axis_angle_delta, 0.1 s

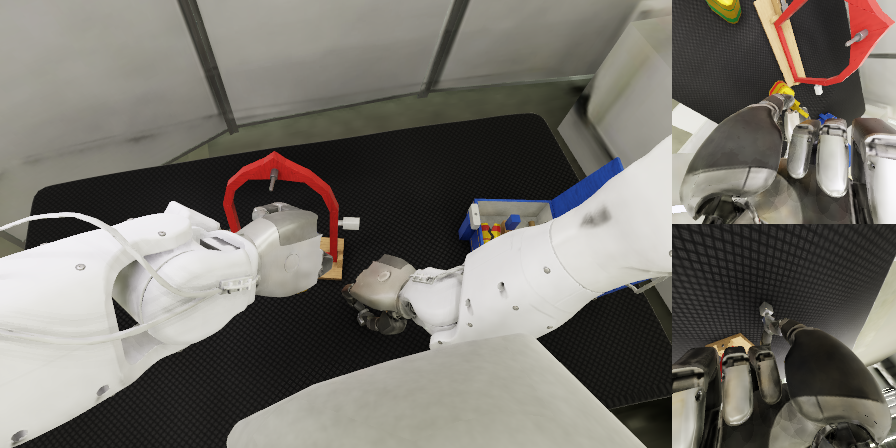R 372 -47 55, -2 15 -99, -97 -25 -2, 2, tips -38 -90 192, -35 -97 192, -20 -77 99, -1 -80 93, 17 -86 82. L 413 51 266, 56 0 -83, 11 -99 7, 15, tips -42 85 194, -42 109 194, -21 76 101, -1 78 95, 16 83 83. Camera 176 45 780, 46 -11 -88, -23 -97 0

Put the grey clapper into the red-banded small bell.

right position: 0.0 0.0 -0.3; rotation: 0.97 0.21 -0.11 0.4; gripper: 0.0; thumb: 0.0 0.0 0.0
left gripper: 0.0; thumb: 0.0 0.0 0.0; index: 0.0 0.0 0.0
